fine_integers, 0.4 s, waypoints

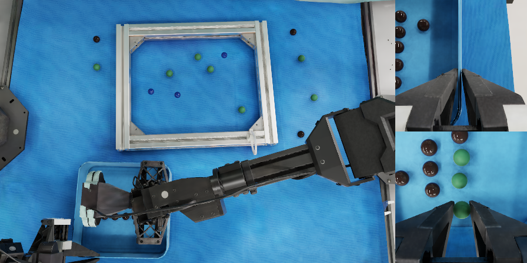R -149 90 45, -1 17 -99, 100 0 -1, 14. L -258 193 62, 0 -73 -68, -100 0 0, 3. Camera -159 11 791, 21 -3 -98, 2 -100 3
-14921,9024,4475,-21302,-21285,-1730,1383,-25808,19343,6158,17363,-17379,7604,262

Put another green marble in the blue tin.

-14920,8954,2227,-21360,-21378,-1656,0,-25813,19329,6157,17350,-17398,7617,0
